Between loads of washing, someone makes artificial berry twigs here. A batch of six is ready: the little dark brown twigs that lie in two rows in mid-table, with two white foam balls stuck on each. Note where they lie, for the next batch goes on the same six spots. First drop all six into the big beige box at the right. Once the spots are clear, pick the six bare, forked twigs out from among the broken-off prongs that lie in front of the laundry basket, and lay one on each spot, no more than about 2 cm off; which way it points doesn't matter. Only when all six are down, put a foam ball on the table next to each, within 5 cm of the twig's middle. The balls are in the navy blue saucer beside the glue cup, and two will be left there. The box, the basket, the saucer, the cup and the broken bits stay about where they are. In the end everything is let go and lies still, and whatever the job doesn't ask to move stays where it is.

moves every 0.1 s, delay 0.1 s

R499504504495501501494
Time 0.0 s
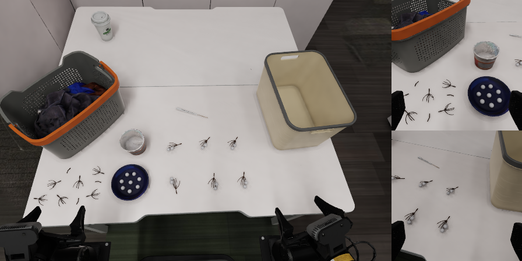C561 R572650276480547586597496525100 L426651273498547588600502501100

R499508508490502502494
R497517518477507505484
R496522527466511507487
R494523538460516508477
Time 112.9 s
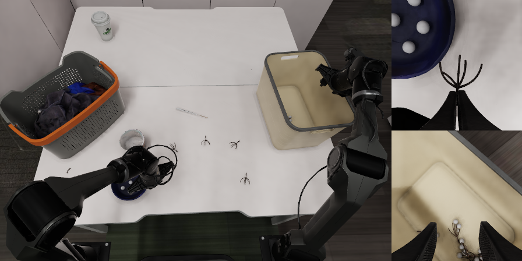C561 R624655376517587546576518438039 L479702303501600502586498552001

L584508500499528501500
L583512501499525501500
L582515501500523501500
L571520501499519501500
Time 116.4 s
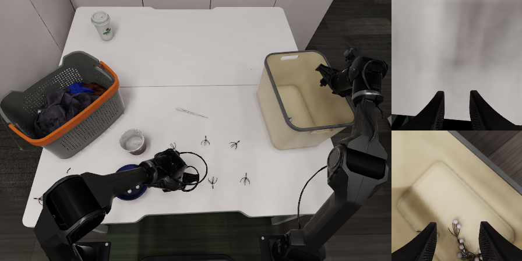C561 R624655376517587546576518438039 L488704299499600499599502515024

L418496498501485499500
L419497497501482499500
L418498497501479499500
L418500497501475499500
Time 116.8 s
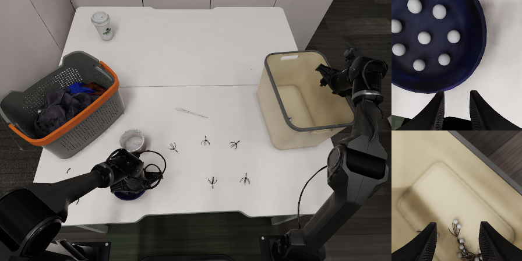C561 R624655376517587546576518438039 L460703298499600498594502533024

L418501497501472500500
L418502496501468500500
L418502496501466500500
L417503495501465500500
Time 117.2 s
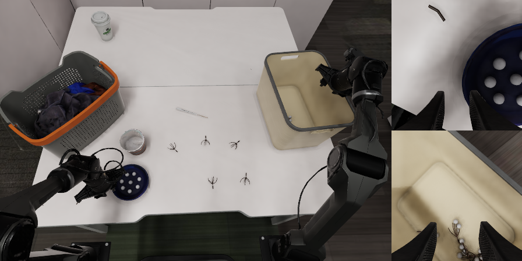C561 R624655376517587546576518438039 L432704296500600498578501563024

L417503495501464500500
L416505495501466500500
L416507495500467500500
L415507497500471500500
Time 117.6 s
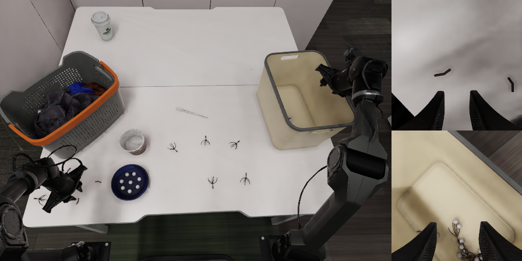C561 R624655376517587546576518438039 L405705294501600498545501589024

L415508497500474500500
L424508496500480500500
L434508495500484500500
L455506495499489499500
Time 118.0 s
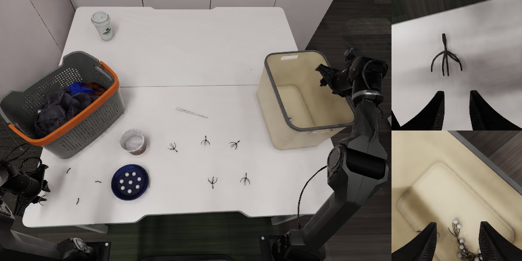C561 R624655376517587546576518438039 L378708294501600500517500599024

L470505495499492499500
L486502496499496498500
L494501496499498499500
L498500497
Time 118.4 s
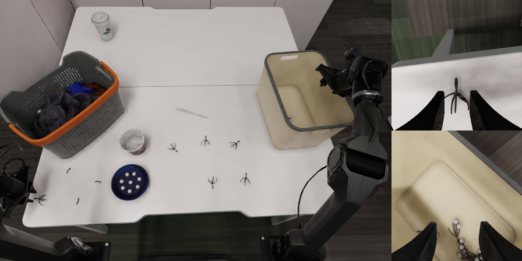C561 R624655376517587546576518438039 L368710293500600500509500600024

L499500498
L499500498
L499500498
hold
hold
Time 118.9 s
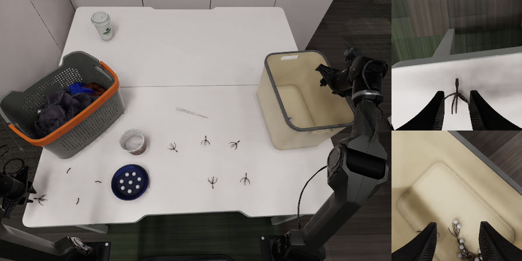C561 R624655376517587546576518438039 L368710293501600500509500600024

hold
hold
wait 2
L500506500
L501513500
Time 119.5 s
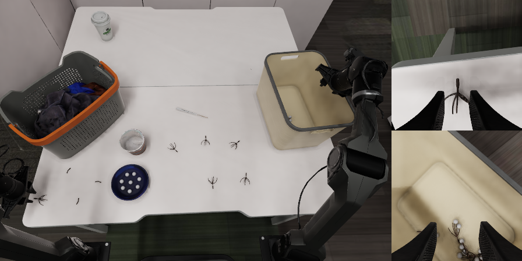C561 R624655376517587546576518438039 L368710292502600499509501600024

L500517500
L500519500
L500516500
L500513500
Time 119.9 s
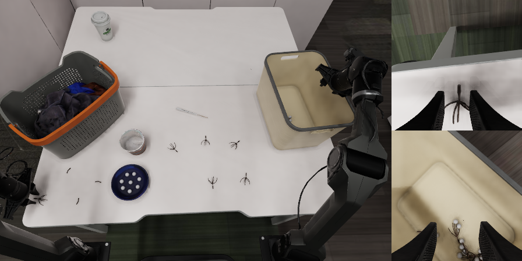C561 R624655376517587546576518438039 L368715292503600498509501600024

L500509500
L500507500
L500506500501500500495
L500506500501500500495
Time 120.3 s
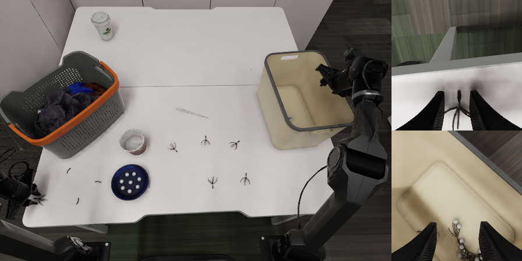C561 R624655376517587546576518438039 L368717292502600499509501600023

L501506499500500500492
L501506498500499500492
L501506499500500500493
L500506500500500501494
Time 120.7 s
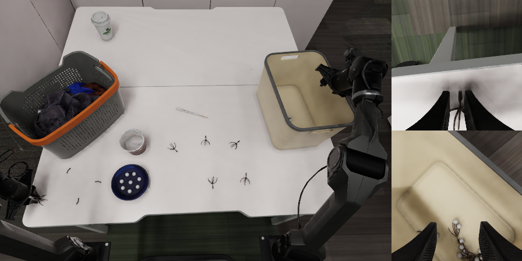C561 R624655376517587546576518438039 L368717292503600499509501600013

L500506501500500501495
L501506502501500501495
L501506502
L502506502
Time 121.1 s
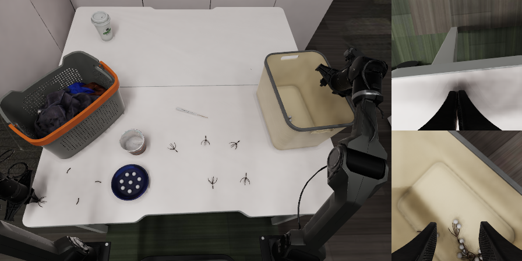C561 R624655376517587546576518438039 L367717291503600498509502600002

L501498502
L502491503
L504483503
L507475503
L506479503
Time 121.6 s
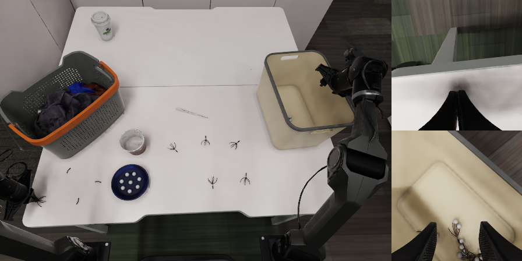C561 R624655376517587546576518438039 L367715291502600498509501600002

L505486503
L503492503
L502493504
L502493504
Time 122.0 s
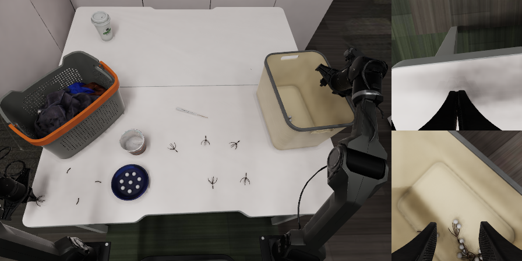C561 R624655376517587546576518438039 L368712291502600498509502600002

L502493504
L501495503
L501497502
hold
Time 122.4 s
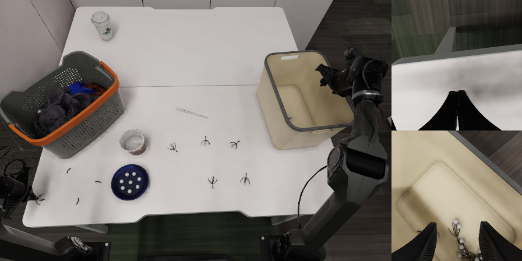C561 R624655376517587546576518438039 L369711292502600499509501600002

hold
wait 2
L508499501500503500500
L517497502500505500500
L540494504499513500500
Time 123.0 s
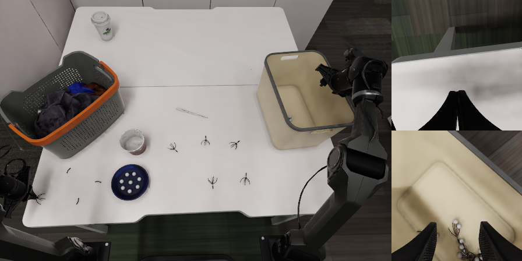C561 R624655376517587546576518438039 L370710293501600500510500599002

L559493506499519500500
L574492508500527500500
L579492509500532500500
L581494509500536500500
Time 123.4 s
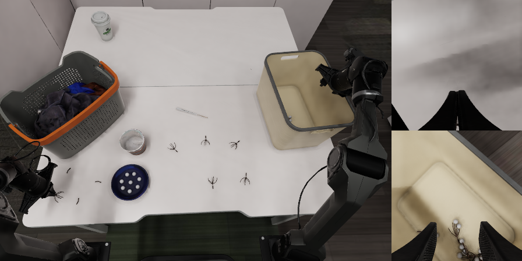C561 R624655376517587546576518438039 L390706295502600498533501594002

L582495510500539500500
L582497509500541500500
L582498509500542500500
L583499508500542500500
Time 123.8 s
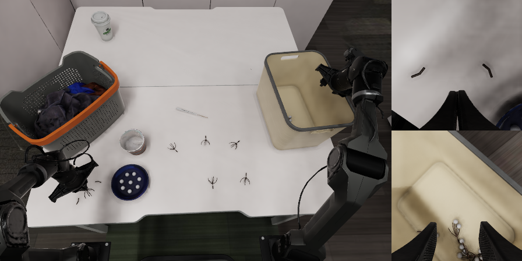C561 R624655376517587546576518438039 L418704300501600499572500570002

L583500507499541500500
L583501509499538500500
L582504509499536501500
L582506509499532501500
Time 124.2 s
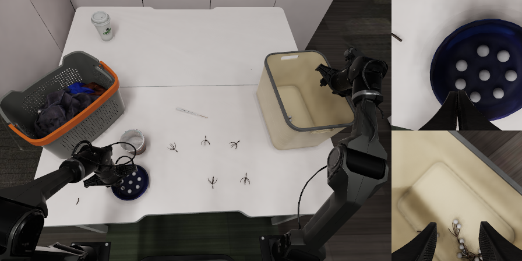C561 R624655376517587546576518438039 L446703304501600500596500529002

L582508509499529501500
L581512509499525501500
L580516509498522502500
L568522507498518502500
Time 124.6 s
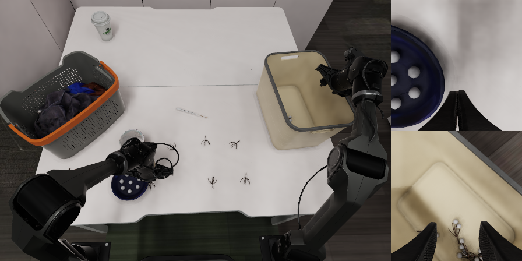C561 R624655376517587546576518438039 L475705308501600500600499496002

L556527506498514502500
L533527503499508501500
L516526501499504501500
L504521500
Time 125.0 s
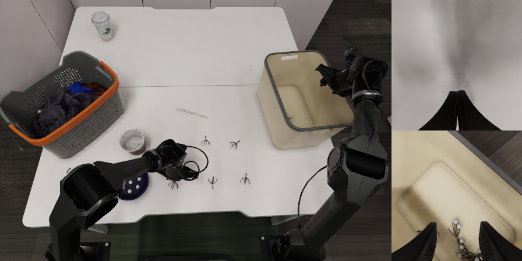C561 R624655376517587546576518438039 L492712309499600498598501483002

L502517502
L502512502
L501510502
L501508501
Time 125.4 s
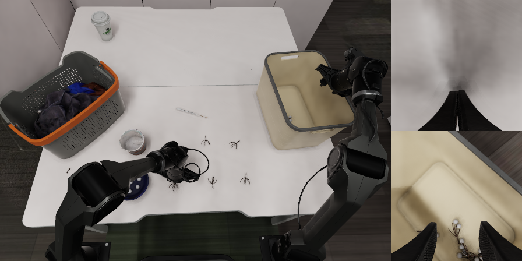C561 R624655376517587546576518438039 L493715309498600498598501482002

L500507501
L500507501500501500523
L500506501500501500523
L500506500500501500513
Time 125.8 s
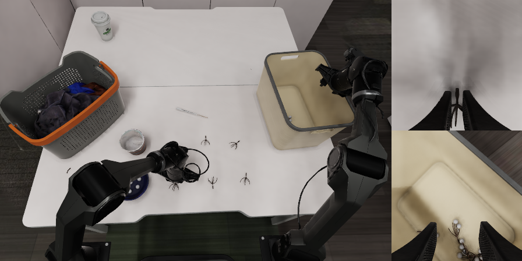C561 R624655376517587546576518438039 L493716309498600498598501482017

L500505500
L500503500
hold
hold
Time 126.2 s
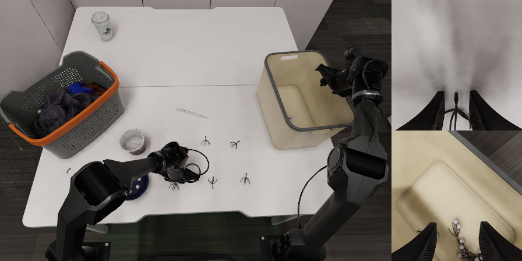C561 R624655376517587546576518438039 L493717310499600498598501482023

hold
L499493500
L499484500
L489475499500499501500
L480465499500497500500
L457468498500492500500
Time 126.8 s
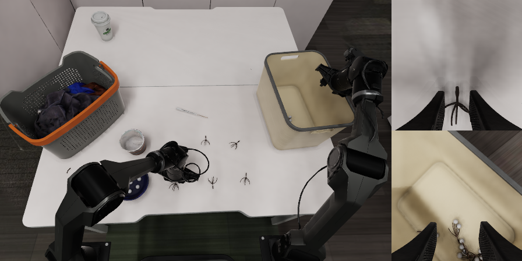C561 R624655376517587546576518438039 L492713309499600498598501481023

L435475497500488501500
L422486496500484501500
L419492497500482500500
L429497500502482499500
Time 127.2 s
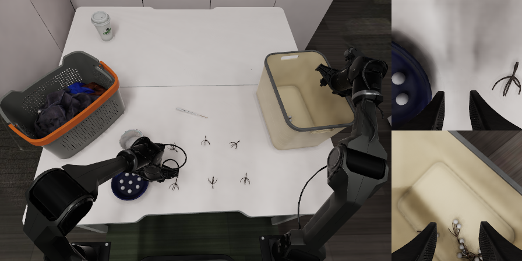C561 R624655376517587546576518438039 L472707307498600496600502495023

L439500501502483499500
L459502502502487499500
L473502502502491500500
L487500502502495500500
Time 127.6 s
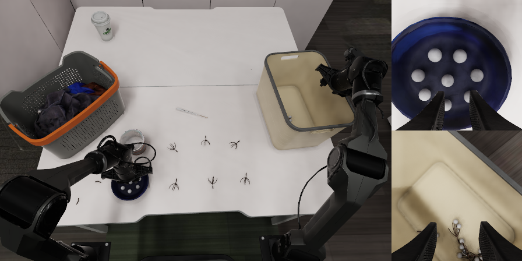C561 R624655376517587546576518438039 L453708306499600496599502513023

L494498503502497500500
L497497503
L497496503
L497496502
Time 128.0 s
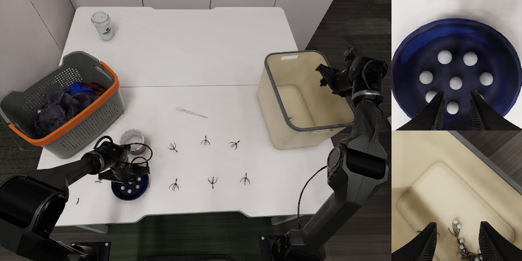C561 R624655376517587546576518438039 L451708306499600496599501515023

L497496502
L498497501
L498498501
hold
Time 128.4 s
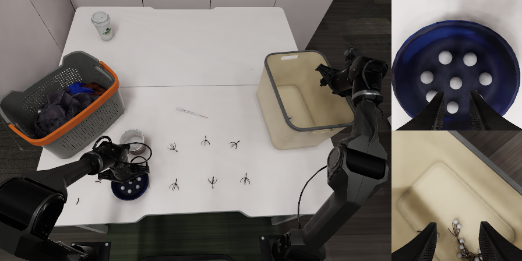C561 R624655376517587546576518438039 L451707307500600497599501516023

hold
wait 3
L500507500
L500514500
L500519500
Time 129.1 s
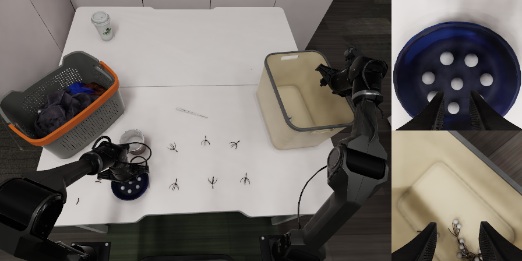C561 R624655376517587546576518438039 L451708307499600498599501516023

L499522499
L499519499
L500516500
L500511500
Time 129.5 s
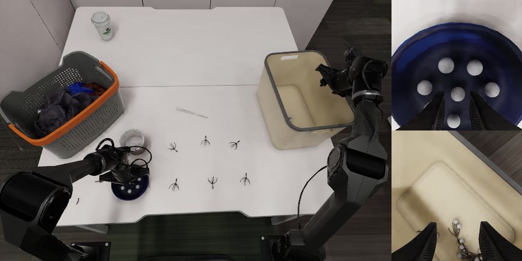C561 R624655376517587546576518438039 L451713307499600498599501517023

L500508500
L500506499
L500505498
L500504498499501500495
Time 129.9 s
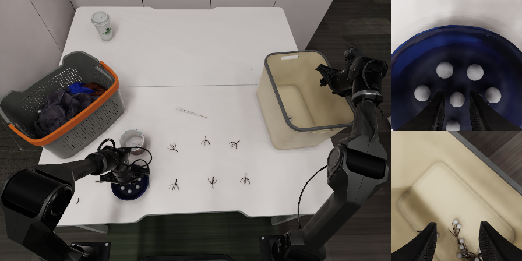C561 R624655376517587546576518438039 L451714307500600499599501517023

L500504498499501500495
L500503499499500500492
L500502500500500500492
L500501500500500500493
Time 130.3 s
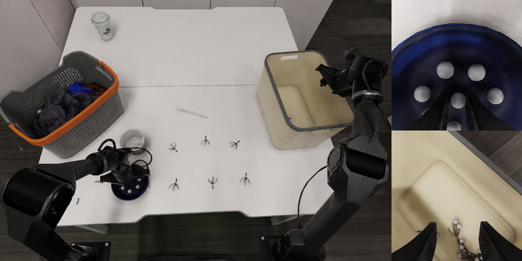C561 R624655376517587546576518438039 L451715307499600498599501517015

L500500500500500500495
L501493500500500499495
L500486500500500499495
L502479502500500500506
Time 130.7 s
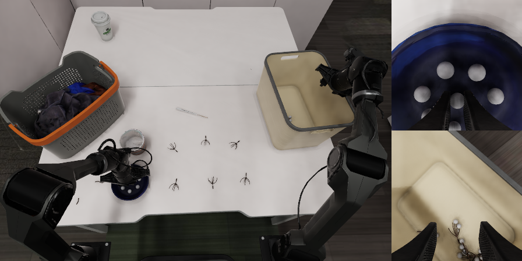C561 R624655376517587546576518438039 L450715307499600498599501516013

L504472504
L504477504
L503485502
L502492500
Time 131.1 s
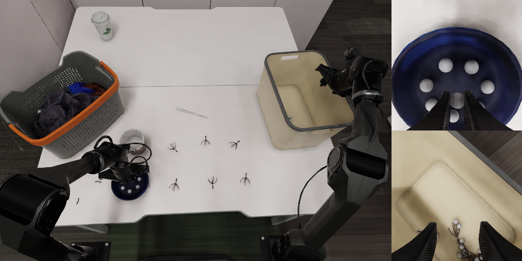C561 R624655376517587546576518438039 L451709308500600498599501516013

L502494500
L502494501
L502494501
L502495501
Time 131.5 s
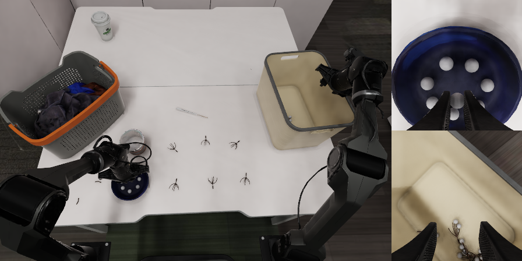C561 R624655376517587546576518438039 L451709308499600498599501517013

L502496501
L502498500
hold
hold
